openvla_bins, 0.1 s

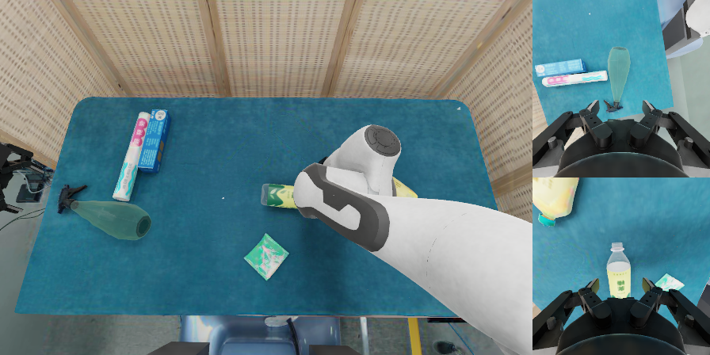R 134 42 819, -21 33 92, -15 92 -36, 85. L -533 28 665, 14 39 91, -23 91 -35, 85. Camera 890, 0 -36 -93

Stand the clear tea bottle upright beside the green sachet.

128 128 130 128 127 127 255 126 127 129 128 128 128 255
